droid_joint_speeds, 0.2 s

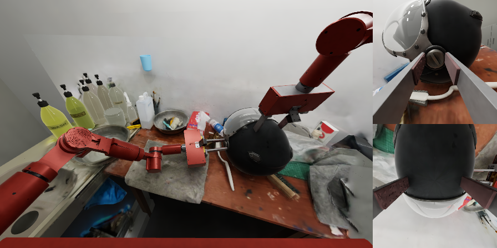R joints 62 90 -60 -84 -23 -60 26, 479 -310 247, 26 2 -97, -15 99 -2, 94. L joints -2 99 51 -69 -92 -49 1, 506 -165 120, 11 -99 2, -95 -11 -30, 35. Torso joints 550. Base. Head 0 38. Camera 108 0 540, 80 0 -61, 0 -100 0

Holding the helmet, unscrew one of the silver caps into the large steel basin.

[0.00, 0.00, 0.00, 0.00, 0.00, 0.00, 0.00, 0.00, 0.02, -0.01, -0.02, 0.03, 0.03, 0.02, -2.02, 0.77, 0.000, 0.000, 0.000, 0.00, 0.00, 0.00]
